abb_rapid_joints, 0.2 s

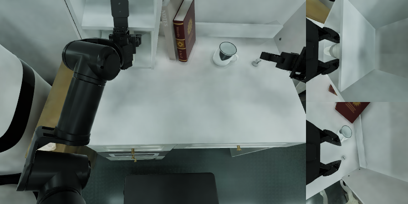R joints -26 -46 19 -101 -83 47 -49, 597 -350 166, 72 -14 -68, -19 -98 1, 61. L joints -34 27 -17 -94 59 56 36, 668 242 184, 81 0 -59, 1 -100 0, 60. Camera 151 186 719, 40 -7 -91, -3 -100 6
T_ROB_R: MoveAbsJ [-26.4,-46.0,19.0,-101.3,-83.2,46.9,-49.1], vmax, fine, tool0;
T_ROB_R: g_MoveTo 60.8;
T_ROB_L: MoveAbsJ [-34.3,27.5,-17.3,-94.1,58.6,56.2,36.2], vmax, fine, tool0;
T_ROB_L: g_MoveTo 60.5;

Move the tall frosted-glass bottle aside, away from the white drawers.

T_ROB_R: g_MoveTo 61.7;
T_ROB_L: MoveAbsJ [-35.3,27.4,-17.6,-92.2,57.8,55.6,35.1], vmax, fine, tool0;
T_ROB_L: g_MoveTo 47.4;
